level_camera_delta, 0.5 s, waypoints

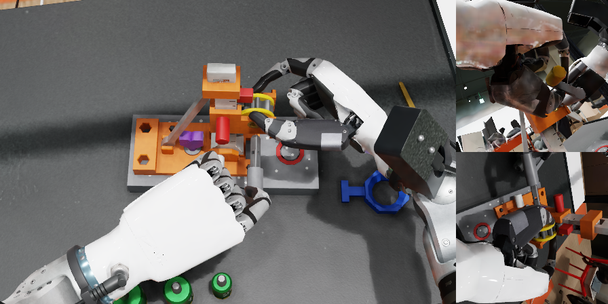R 28 612 315, -98 18 3, 3 -1 100, 21, tips 11 85 182, 0 122 182, -11 82 116, -28 85 117, -46 87 119. L 16 615 217, 50 58 65, -76 65 1, 10, tips 6 -88 181, -4 -117 177, -16 -83 118, -33 -83 117, -51 -87 118. Camera 769, 0 92 39, 100 0 0

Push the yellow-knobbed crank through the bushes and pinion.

R500500500500500500479t500500500i500500500 L499500511500500500490t500500500i500500500
